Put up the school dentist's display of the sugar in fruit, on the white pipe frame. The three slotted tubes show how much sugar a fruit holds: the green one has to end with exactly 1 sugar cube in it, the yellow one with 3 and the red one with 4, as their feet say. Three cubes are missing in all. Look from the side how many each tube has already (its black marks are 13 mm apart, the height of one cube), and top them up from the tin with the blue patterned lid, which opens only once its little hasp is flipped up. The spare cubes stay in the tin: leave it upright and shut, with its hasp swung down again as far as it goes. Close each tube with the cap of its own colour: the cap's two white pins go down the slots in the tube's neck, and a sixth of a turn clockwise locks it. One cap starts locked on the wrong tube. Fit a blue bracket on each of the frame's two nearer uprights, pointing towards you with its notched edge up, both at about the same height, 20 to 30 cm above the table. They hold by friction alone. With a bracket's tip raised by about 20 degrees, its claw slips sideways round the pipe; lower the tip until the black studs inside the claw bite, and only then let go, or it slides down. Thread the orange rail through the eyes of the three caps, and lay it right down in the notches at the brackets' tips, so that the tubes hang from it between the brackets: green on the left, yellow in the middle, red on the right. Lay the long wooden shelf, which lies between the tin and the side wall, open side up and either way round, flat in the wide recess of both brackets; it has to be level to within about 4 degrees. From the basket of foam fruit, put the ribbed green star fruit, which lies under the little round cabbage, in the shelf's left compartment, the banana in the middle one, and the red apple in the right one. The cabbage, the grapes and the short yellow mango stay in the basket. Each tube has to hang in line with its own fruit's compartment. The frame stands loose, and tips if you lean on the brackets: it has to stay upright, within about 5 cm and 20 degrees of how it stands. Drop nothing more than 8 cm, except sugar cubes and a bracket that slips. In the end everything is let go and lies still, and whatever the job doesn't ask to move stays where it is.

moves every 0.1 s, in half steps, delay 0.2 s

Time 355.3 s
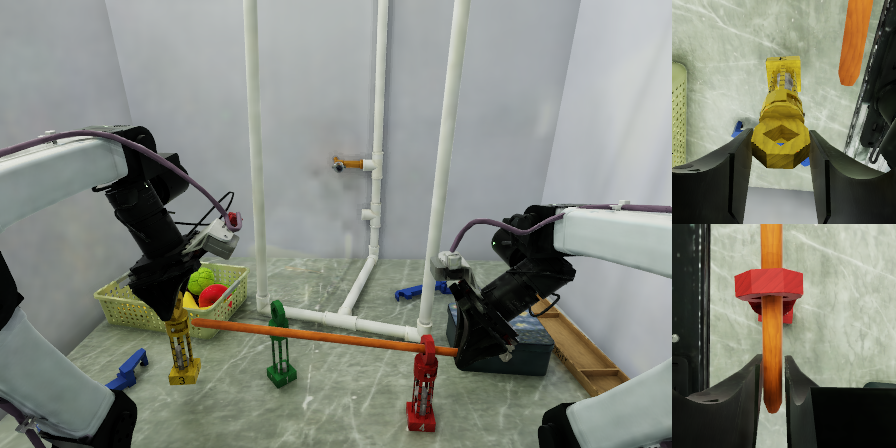C521 R547599365428569500499499600012 L438584375533594506504505400038

L509504447492506490490
L516506457492506490490
L522508467492504490490
L527512473492504490490
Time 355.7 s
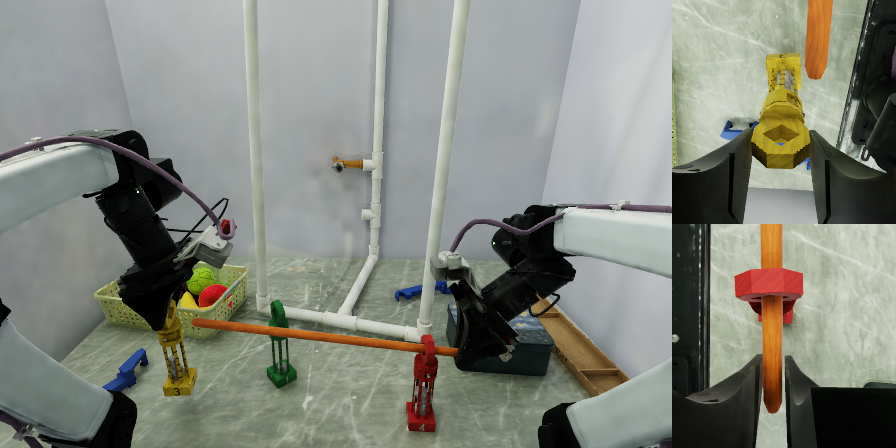C521 R547598365428569500499499600012 L437585370533594505503504400038

L527510477494502490490
L525506477494502490490
L525502481496504490490
L523502483496504490490
